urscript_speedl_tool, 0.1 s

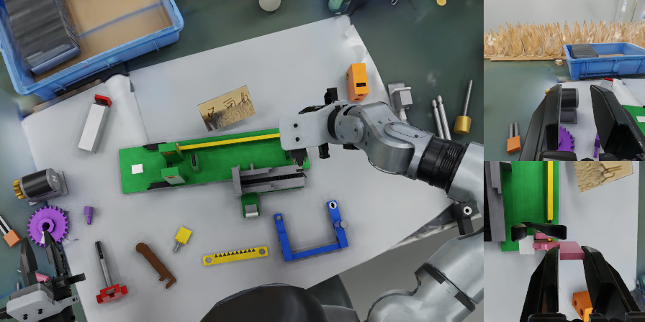R 105 722 195, -38 89 26, -13 -33 93, 20. L -307 680 -1, -30 -2 95, 95 3 30, 26. Camera 824, 0 98 18, 100 0 0

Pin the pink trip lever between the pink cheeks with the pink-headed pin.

speedl(in_tool([0.000, 0.000, 0.000, 0.00, 0.00, 0.00]), a=5) # right
rq_move(255) # right
speedl(in_tool([-0.015, -0.014, -0.005, 0.25, -0.08, -0.15]), a=5) # left
rq_move(173) # left
